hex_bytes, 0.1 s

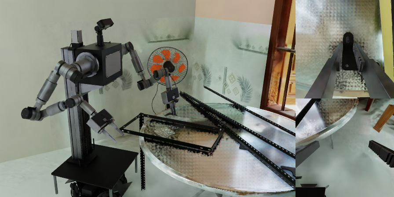R -164 743 1412, 73 63 -28, -33 -3 -94, 92. L 190 809 1907, 20 97 -14, -61 1 -79, 19. Camera 845, 0 34 94, 100 0 0

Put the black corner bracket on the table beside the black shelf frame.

8008008008008008000007F27E78058067F77FAEAF
